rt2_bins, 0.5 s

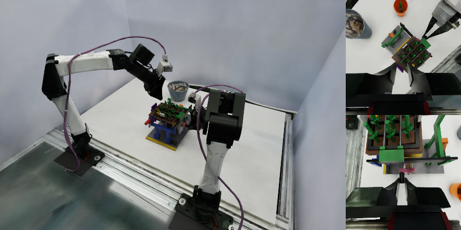R 312 -110 100, -3 85 -53, 100 -1 -8, 15. L 316 56 228, 51 -50 -70, -70 -71 0, 34. Camera -290 -340 692, 68 37 -63, 47 -88 -1

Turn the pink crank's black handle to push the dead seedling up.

0 126 128 125 128 130 128 255 128 128 128 128 128 128 157
